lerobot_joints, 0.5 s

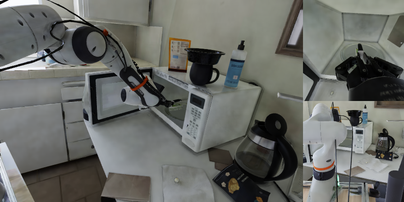R joints 14 72 -12 -60 -135 154 -25, 898 61 123, 93 -22 -29, -22 -97 2, 20. Camera 66 -495 542, 70 60 -39, 68 -73 8
{"j1.pos": 13.8, "j2.pos": 71.6, "j3.pos": -12.3, "j4.pos": -60.2, "j5.pos": -135.5, "j6.pos": 153.5, "j7.pos": -25.0, "grip.pos": 23}

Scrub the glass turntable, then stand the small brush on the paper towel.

{"j1.pos": 6.8, "j2.pos": 91.1, "j3.pos": -4.8, "j4.pos": -29.4, "j5.pos": -124.0, "j6.pos": 158.9, "j7.pos": -45.0, "grip.pos": 0}
